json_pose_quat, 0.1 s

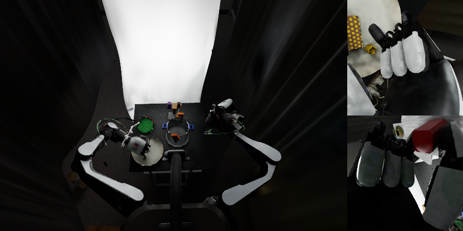R 443 -325 207, -8 -22 -97, -93 36 -1, 26, tips 39 97 69, 43 48 76, 23 76 1, 39 72 -12, 53 71 -25. L 380 180 59, 14 -10 -99, -64 -77 -1, 33, tips 33 -103 77, 36 -47 83, 15 -76 10, 30 -76 -4, 44 -76 -15. Camera -127 35 1157, 54 -3 -84, -4 -100 1
{"right": {"position": [0.443, -0.325, 0.207], "rotation": [0.094, 0.562, -0.819, 0.068], "gripper": 0.026, "thumb": [0.039, 0.097, 0.069], "index": [0.043, 0.048, 0.076], "middle": [0.023, 0.076, 0.001], "ring": [0.039, 0.072, -0.012], "little": [0.053, 0.071, -0.025]}, "left": {"position": [0.380, 0.180, 0.059], "rotation": [0.024, 0.936, -0.342, 0.082], "gripper": 0.033, "thumb": [0.033, -0.103, 0.077], "index": [0.036, -0.047, 0.083], "middle": [0.015, -0.076, 0.010], "ring": [0.030, -0.076, -0.004], "little": [0.044, -0.076, -0.015]}}

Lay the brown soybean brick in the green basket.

{"right": {"position": [0.452, -0.334, 0.214], "rotation": [0.032, 0.516, -0.856, 0.008], "gripper": 0.000, "thumb": [0.040, 0.097, 0.068]}, "left": {"position": [0.380, 0.180, 0.058], "gripper": 0.040, "index": [0.036, -0.048, 0.083], "ring": [0.031, -0.076, -0.004]}}
